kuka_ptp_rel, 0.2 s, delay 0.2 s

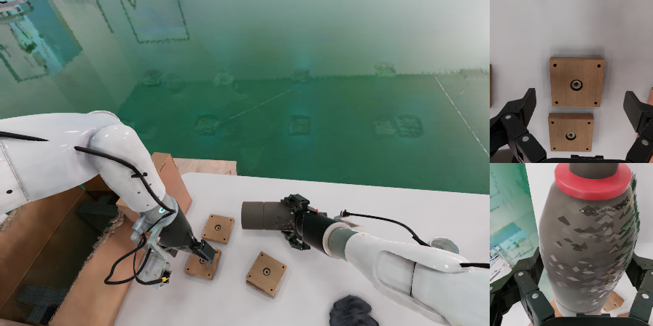R joints 89 -76 -110 63 31 14 77, 569 82 66, 52 52 -68, -74 -12 -66, 82. L joints -110 53 105 -68 86 71 63, 396 290 82, -1 0 -100, 4 100 0, 94. Camera 215 31 712, 61 24 -75, 24 -96 -12

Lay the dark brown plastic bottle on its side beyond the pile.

R: PTP_REL {A1 -0.78, A2 -0.66, A3 -0.31, A4 -2.03, A5 -0.08, A6 -1.29, A7 -0.14}
R: GRIP(42.0)
L: GRIP(94.6)
